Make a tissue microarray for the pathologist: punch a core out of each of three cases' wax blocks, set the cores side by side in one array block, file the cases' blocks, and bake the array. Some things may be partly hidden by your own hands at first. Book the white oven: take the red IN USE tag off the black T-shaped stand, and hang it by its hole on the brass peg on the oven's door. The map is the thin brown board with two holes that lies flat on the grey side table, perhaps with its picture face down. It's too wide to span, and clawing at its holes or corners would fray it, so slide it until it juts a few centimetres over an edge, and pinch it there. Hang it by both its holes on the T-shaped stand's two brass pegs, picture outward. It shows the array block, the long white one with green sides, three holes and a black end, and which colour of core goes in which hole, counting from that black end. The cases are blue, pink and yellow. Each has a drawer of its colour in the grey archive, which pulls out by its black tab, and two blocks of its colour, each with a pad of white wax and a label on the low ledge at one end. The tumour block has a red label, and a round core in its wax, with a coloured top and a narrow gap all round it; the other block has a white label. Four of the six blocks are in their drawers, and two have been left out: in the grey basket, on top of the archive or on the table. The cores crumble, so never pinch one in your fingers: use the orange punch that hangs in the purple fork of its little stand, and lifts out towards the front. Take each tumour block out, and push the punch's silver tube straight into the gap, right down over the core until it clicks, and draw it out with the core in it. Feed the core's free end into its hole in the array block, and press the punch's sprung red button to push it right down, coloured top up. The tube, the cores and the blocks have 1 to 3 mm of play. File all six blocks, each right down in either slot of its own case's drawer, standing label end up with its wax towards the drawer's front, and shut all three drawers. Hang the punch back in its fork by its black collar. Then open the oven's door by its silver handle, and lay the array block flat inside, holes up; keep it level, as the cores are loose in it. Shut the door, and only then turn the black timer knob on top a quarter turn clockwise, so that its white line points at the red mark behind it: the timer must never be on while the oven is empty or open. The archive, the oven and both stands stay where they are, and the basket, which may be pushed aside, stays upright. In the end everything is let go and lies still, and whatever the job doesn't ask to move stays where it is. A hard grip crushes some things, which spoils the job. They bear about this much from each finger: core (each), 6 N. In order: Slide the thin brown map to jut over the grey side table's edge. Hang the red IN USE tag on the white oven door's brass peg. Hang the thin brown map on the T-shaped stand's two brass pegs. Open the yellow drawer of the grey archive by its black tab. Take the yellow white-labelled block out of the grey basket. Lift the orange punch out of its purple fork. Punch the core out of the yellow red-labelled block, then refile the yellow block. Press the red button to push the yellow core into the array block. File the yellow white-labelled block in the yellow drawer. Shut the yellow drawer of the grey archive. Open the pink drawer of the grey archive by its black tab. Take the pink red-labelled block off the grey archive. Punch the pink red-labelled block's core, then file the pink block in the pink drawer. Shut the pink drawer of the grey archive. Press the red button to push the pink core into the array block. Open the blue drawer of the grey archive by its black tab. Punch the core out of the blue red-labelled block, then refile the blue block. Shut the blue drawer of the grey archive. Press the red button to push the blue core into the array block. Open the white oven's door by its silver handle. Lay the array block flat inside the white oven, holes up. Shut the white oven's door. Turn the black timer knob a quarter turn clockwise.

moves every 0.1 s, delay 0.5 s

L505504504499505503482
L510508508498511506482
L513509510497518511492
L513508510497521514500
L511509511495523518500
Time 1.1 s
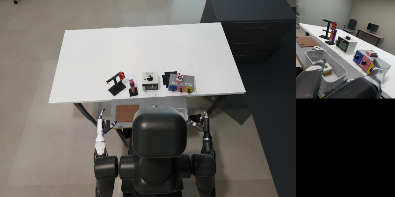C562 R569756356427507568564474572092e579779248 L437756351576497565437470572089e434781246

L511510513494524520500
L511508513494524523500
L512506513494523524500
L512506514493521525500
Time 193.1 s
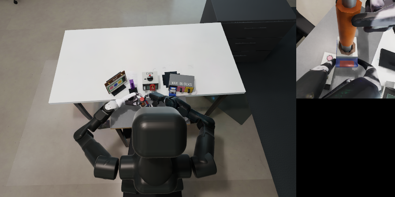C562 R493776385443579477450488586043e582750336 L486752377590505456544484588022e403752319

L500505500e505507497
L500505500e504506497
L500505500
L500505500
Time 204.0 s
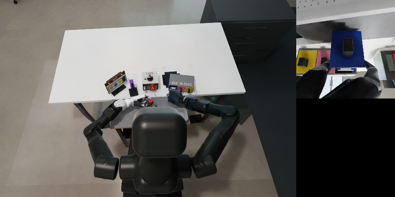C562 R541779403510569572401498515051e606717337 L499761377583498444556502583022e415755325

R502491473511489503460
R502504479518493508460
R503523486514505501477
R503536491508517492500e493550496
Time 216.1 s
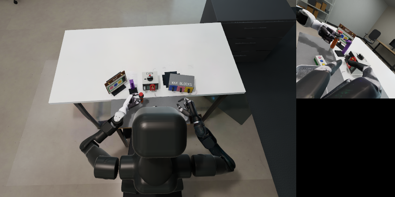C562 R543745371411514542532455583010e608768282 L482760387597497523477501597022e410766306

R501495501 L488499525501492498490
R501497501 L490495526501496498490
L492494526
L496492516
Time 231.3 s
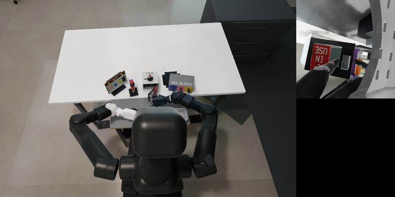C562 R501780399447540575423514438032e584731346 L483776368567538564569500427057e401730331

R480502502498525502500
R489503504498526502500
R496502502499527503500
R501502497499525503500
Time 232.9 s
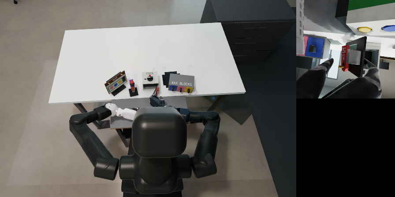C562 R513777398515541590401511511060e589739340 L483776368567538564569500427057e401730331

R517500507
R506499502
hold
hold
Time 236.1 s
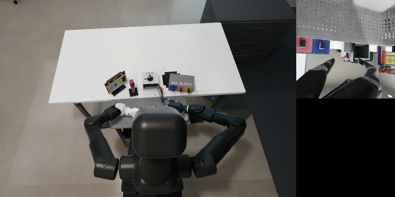C562 R531770386469541586406501466048e615726326 L496789375567538563569500427057e415746333

hold
hold
hold
hold
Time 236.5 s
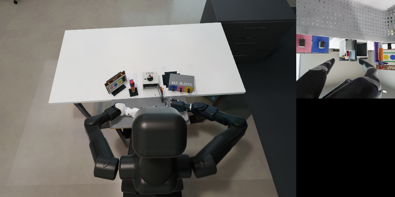C562 R533769387464540584408498461048e615725326 L496789375567538563569500427057e415746333

hold
L501500496
L502501492
L503501488500498500500
L503501486500495501500
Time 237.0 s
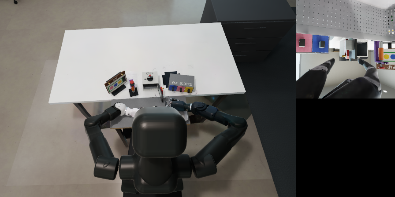C562 R533769387464540584408497461048e615725326 L496789375567538563569500427057e415746333

L503501484500495501500
L503502483499496500500e489510485
L504502485499495500500e492513484
L505502487499494500500
L504501489499497500500
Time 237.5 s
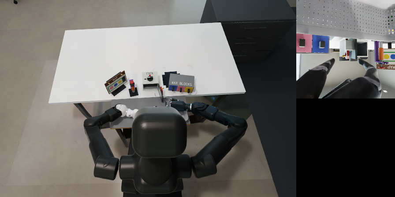C562 R533769387464540584408497461048e615725326 L498788372566537565570500429057e414747332

L503501492499498500500
L503501495500497500500
L504501494
L505501493499498500500
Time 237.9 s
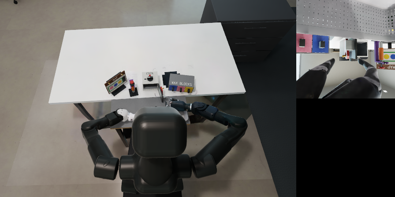C562 R533769387464540584408497461048e615725326 L500789367562537569574501433057e411749328

L505501494499497500500e500509491
L503501495e499508492
L502501496
L501501498
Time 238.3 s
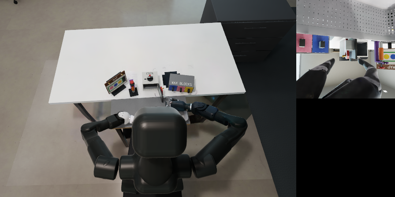C562 R533769387464540584408497461048e615725326 L502789364559537571577500436057e410751325

hold
hold
hold
L497500501500496500491
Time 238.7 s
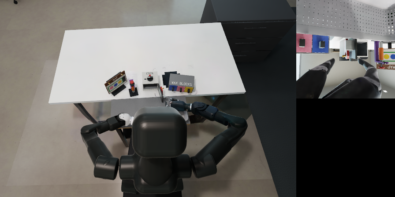C562 R533769387464540584408497461048e615725326 L503789363557537573579500438057e410753323

L495499502500493500491
L492499502500492500500
L492500502500493500500
L494501502500496501500
L496501501
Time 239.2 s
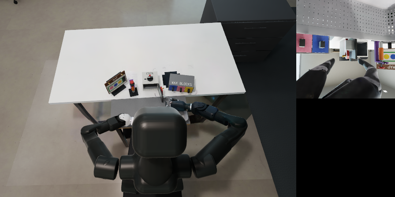C562 R533769387464540584408497461048e615725326 L504789363557538573579500439057e410754323

L497500501
L497500502
L498500502
L498500502
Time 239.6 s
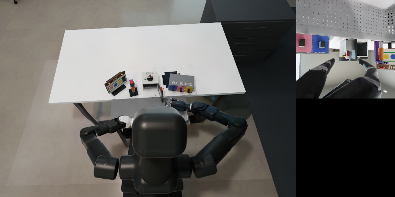C562 R533769387464540584408497461048e615725326 L503789363550537578584500446053e409755321

L498500501
hold
hold
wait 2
L500500500500500499460
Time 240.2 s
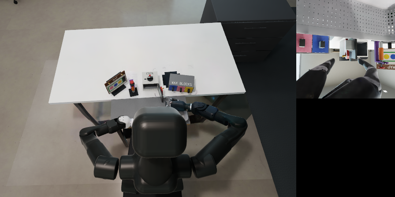C562 R533769387464540584408497461048e615725326 L502789363549538578585500447053e408755320

L500500500500500499460
L500500500500500500470
L500500500500500500470
L500500500500501500470
L500487501
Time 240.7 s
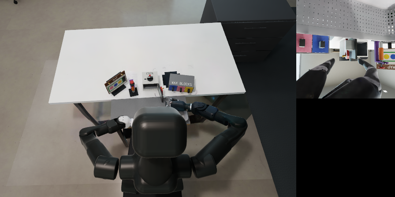C562 R533769387464540584408497461048e615725326 L502789363549538579585500447044e408755320

L501473501
L501468510500495499490
L502467522502490498490
L503480527501484499490
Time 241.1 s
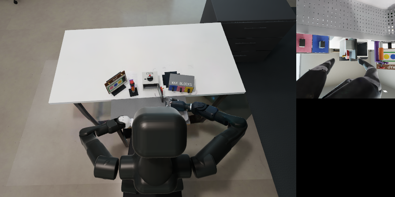C562 R533769387464540584408497461048e615725326 L502789363549538579585500447035e408754320

L505489527500480499490
L506496528500478499490
L509499528500478499490
L508502534501479498490
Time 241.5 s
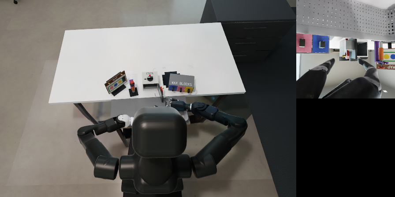C562 R533769387464540584408497461048e615725326 L502782365545539580587500451035e407752321

L509500540501480498490
L509499540500486498490
L509498537500493497490
L507495523501498497490
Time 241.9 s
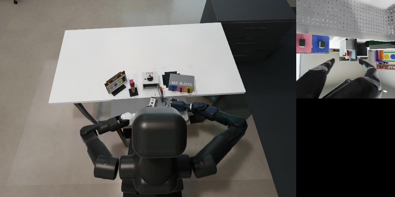C562 R533769387464540584408497461048e615725326 L501778379519538591598502479035e411754323

L505493510
L505495501
L504496500
L504496500
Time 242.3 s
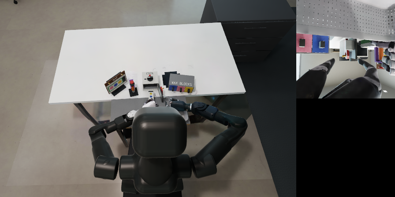C562 R533769387464540584408497461048e615725326 L502782393496538592600502503035e421759325

L503496500
L502497500
hold
hold
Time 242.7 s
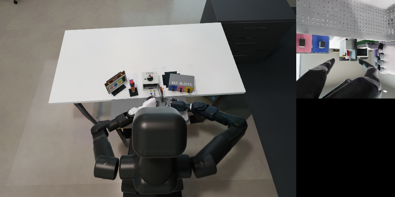C562 R533769387464540584408497461048e615725326 L502781397495538592600500505035e423759327

hold
hold
L500501505499501503490
L501503509499503506490
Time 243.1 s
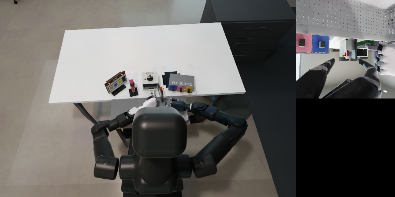C562 R533769387464540584408497461048e615725326 L503780397496538593600500505035e424759328

L500501520500502505490
L498500528
L497500532
L498499533
L498499532
L499499529
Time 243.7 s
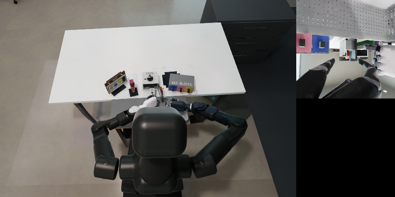C562 R533769387464540584408497461048e615725326 L504780399497538592600502502035e425757330

L499500520
L499500517
L500500515
L500500515
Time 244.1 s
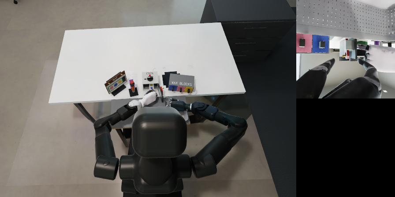C562 R533769387464540584408497461048e615725326 L502781410497539592600504502035e429753334

L499500513
L499500510
L499503507
L499505504501500501490
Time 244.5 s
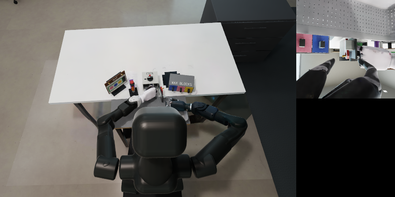C562 R533769387464540584408497461048e615725326 L502781418497538592600504501035e434751338

L499508503
L499509503
L500507501
L500504500
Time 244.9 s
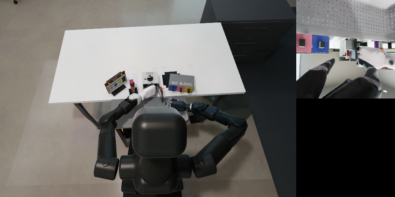C562 R533769387464540584408497461048e615725326 L502781422497538592600504502035e437750340

L499502500
L499502500
L499502500
L499502500
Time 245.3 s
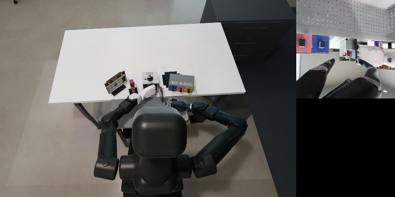C562 R533769387464540584408497461048e615725326 L502783424497538593600504502035e439750340

L499502500
L499502500
hold
L499501500500500500517
L500501500500500500517
L500501500500500500514
L500501499500500500505
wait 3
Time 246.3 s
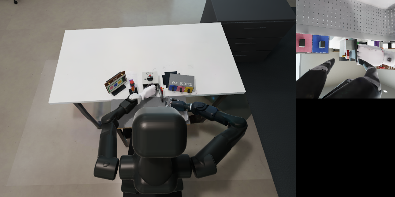C562 R533769387464540584408497461048e615725326 L502783424497537593600504502038e440750340

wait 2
L498500492
L498500484499499501500
L498499479
L496501478
L497497472
L498495466
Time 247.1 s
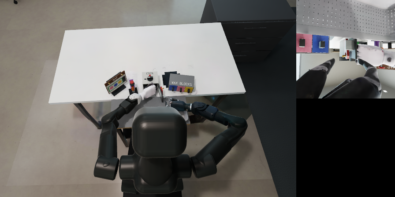C562 R533769387464540584408497461048e615725326 L503783423497537593600504502043e439750340

L499496464
L498496464
L498495463
L498495465
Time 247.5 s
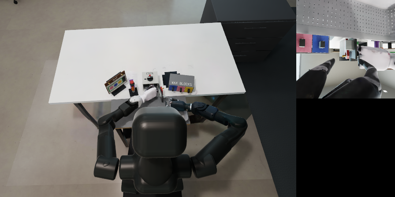C562 R533769387464540584408497461048e615725326 L503780416496536593600504502043e433752337

L494493466499502500500
L490491466499503500500
L482489469499503500500
L476489471499504500500
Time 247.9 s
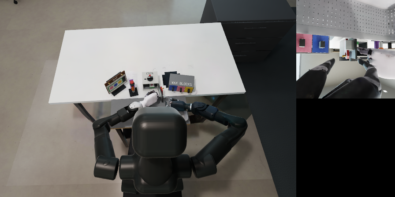C562 R533769387464540584408497461048e615725326 L504777403496536593600504503043e426754333

L472488474499504501500e463482489
R493501502 L468489477500503501500e462479488
R486502504e493509505 L466488480501503501500
R481502505 L465487481500503500500
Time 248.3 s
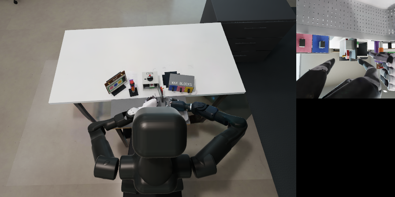C562 R533769387464540584408497461048e615725326 L503772390499536593600503499043e418754328

R485502502500500500500 L476492488
R486504501 L474494490500501501500
R485503502 L474492489
R485503502 L471492488500501501500
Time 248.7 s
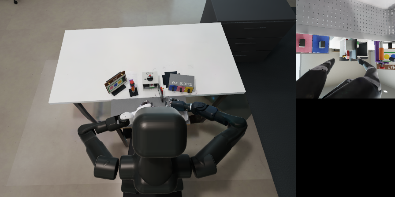C562 R532769388464540584408497462048e615726326 L494768380505537593600503493043e406750323

R486502502 L475494491
R491502501 L483497495
R495501500 L487497496
R498501500 L489497495
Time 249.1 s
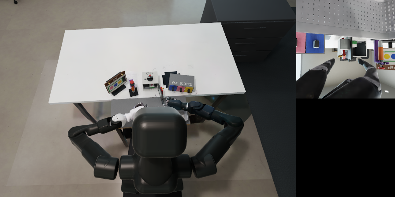C562 R527770389465540585407497463048e612729328 L485764374508537593599504490043e396744318

L488496495
L489498496
L491498497499501500500
L492498497
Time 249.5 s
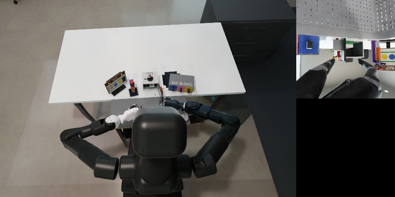C562 R523770390464540584407496462048e609730330 L477762371509537593599505489043e389739312

L491497498
L491497498
L494498498
L497499499
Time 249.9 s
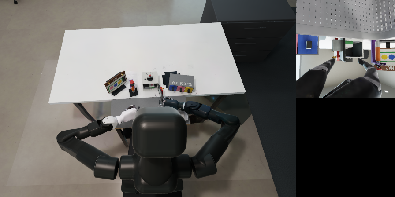C562 R523770390464540584407496462048e609730330 L474761369509537592599504488043e387736310

hold
hold
hold
R497502507
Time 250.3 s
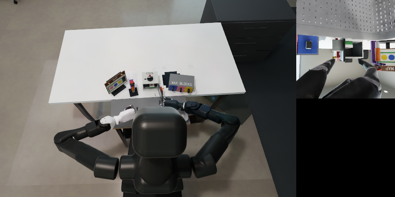C562 R523770390464540584407497462048e609730330 L471760368510537592599505488043e385734308

R494504515
R491504519
R488503519
R480502508
R471500496500502500500
R465499491500502501500
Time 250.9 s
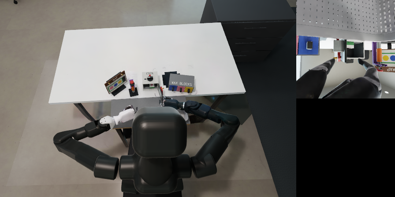C562 R523771392465540585407498463048e608730331 L471760368510538592599504488043e384734307

R463498491500501501500
R464498498499502501500
R463497501499502502500
R463497505500502502500
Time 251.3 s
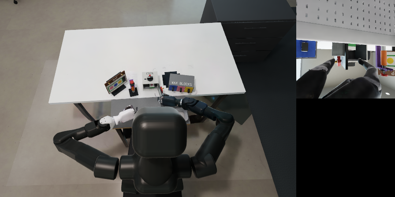C562 R519773398468540585406499465048e602732335 L471760368510538592599504488043e384734307

R464497507499502502500
R466497511499503502500
R467496514500503502500
R469496517500503502500
